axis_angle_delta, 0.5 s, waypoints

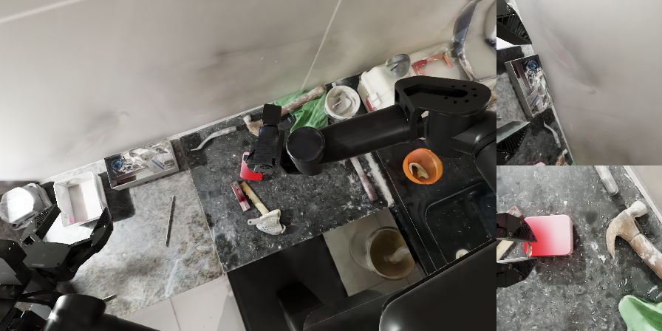R 366 17 68, 0 0 -100, -49 -87 0, 23. L 380 436 283, 76 -33 -57, -39 -92 0, 103. Camera 216 131 894, 20 -10 -97, -34 -94 2

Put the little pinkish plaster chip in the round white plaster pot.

right position: 0.4 -0.1 0.7; rotation: 0.52 -0.75 -0.40 0.3; gripper: 0.0
